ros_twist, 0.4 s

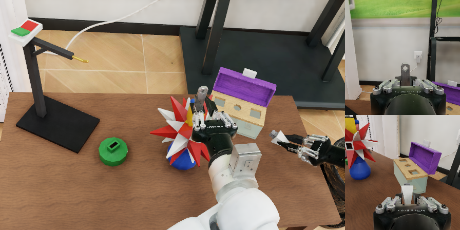R 502 -311 337, 62 68 -39, 74 -67 0, 25. L 489 -27 533, 98 5 -17, 5 -100 1, 20. Camera 3 199 1130, 58 -21 -79, -13 -98 16

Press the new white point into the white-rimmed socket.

right_twist: {linear: {x: -0.055, y: 0.095, z: 0.042}, angular: {x: -0.09, y: 0.06, z: 0.02}}
right_gripper: {position: 0.020}
left_twist: {linear: {x: 0.000, y: 0.000, z: 0.000}, angular: {x: 0.00, y: 0.00, z: 0.00}}
left_gripper: {position: 0.000}
